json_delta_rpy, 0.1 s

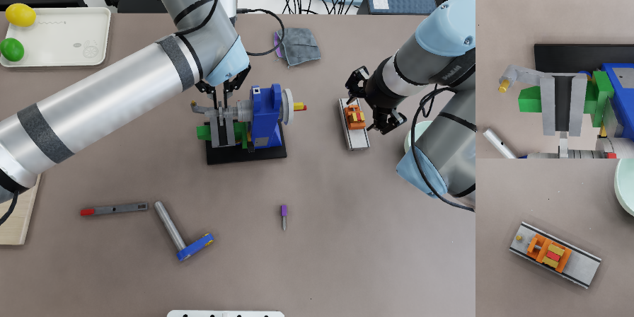R 543 -307 156, 9 -1 -100, -86 -51 -7, 73. L 553 12 193, -52 -4 -85, 9 -100 -1, 18. Camera 211 -16 774, 34 -2 -94, 0 -100 1

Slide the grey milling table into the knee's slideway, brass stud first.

{"right": {"position": {"x": -0.2, "y": -3.9, "z": -9.5}, "rotation": {"roll": -0.1, "pitch": 0.4, "yaw": 5.2}, "grip": 0.82}}
